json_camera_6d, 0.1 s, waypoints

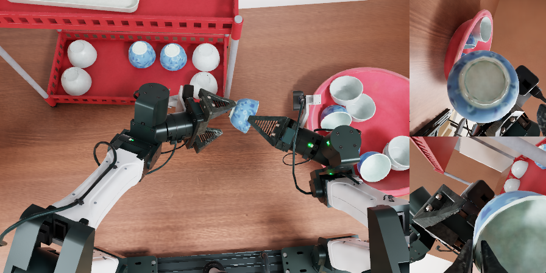R 108 -36 736, -90 -41 13, 16 -6 98, 5. L 40 -40 759, 89 -17 42, 25 -60 -76, 96. Camera 899, 0 -33 -95
{"right": {"position": [0.108, -0.036, 0.736], "rotation": [0.398, -0.909, -0.121, 0.164, -0.059, 0.985], "gripper": 0.005}, "left": {"position": [0.040, -0.040, 0.759], "rotation": [-0.385, -0.782, 0.491, 0.246, -0.599, -0.762], "gripper": 0.096}}

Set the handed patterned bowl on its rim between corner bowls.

{"right": {"position": [0.102, -0.033, 0.746], "rotation": [0.382, -0.922, -0.072, 0.161, -0.010, 0.987], "gripper": 0.000}, "left": {"position": [0.064, -0.057, 0.770], "rotation": [-0.371, -0.777, 0.508, 0.243, -0.610, -0.755], "gripper": 0.097}}
